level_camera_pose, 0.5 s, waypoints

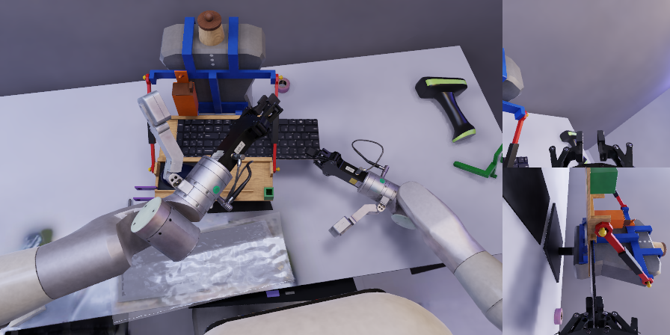R 143 749 353, -86 -1 51, 0 -100 -1, 5. L 26 485 320, 57 -3 82, 51 -76 -39, 19. Camera 848, 0 92 39, 100 0 0
R536687338414499551500400499005 L507621330557497582551424461019

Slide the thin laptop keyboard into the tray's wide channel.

R531687338414499551500400499002 L507621330557497582551424461020
